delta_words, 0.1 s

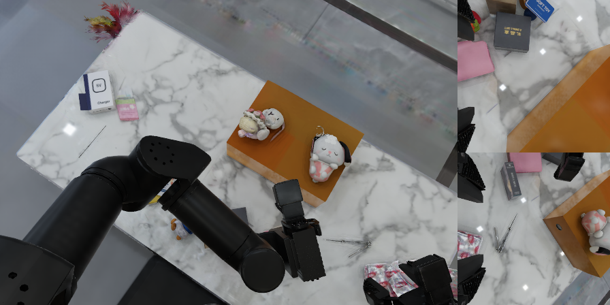R 336 921 3, -19 87 46, 93 1 36, 68. L 116 991 102, -10 96 26, 97 4 24, 82. Camera 1122, 0 96 28, 100 0 0

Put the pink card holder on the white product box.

R right 0 open 1 L left 3 down 18 near 27 ccw 4 open 1
